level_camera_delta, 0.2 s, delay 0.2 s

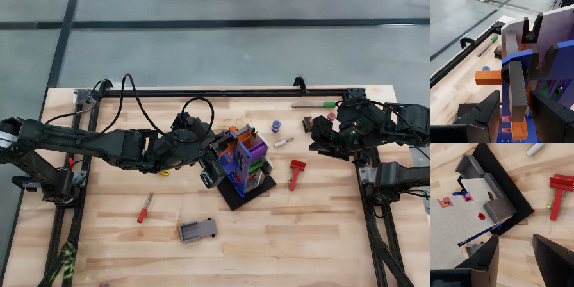R 253 821 371, -57 81 14, 80 59 -16, 28. L 4 774 366, 75 50 44, 51 0 -86, 24. Camera 1041, -1 90 43, 100 1 0

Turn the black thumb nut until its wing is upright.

R500500500500500500501 L491495494500500500501
